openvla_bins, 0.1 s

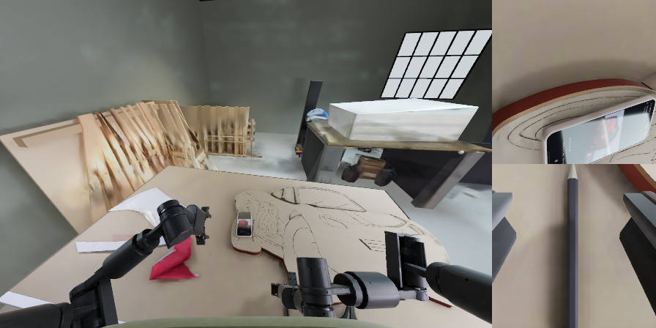R 153 464 587, 4 53 85, 100 3 -7, 48. L -175 290 727, 11 49 86, 0 -87 50, 75. Base. Camera 751, 0 -87 -50

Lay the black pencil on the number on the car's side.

128 128 128 128 128 128 164 128 129 128 128 128 128 255 128 128 128
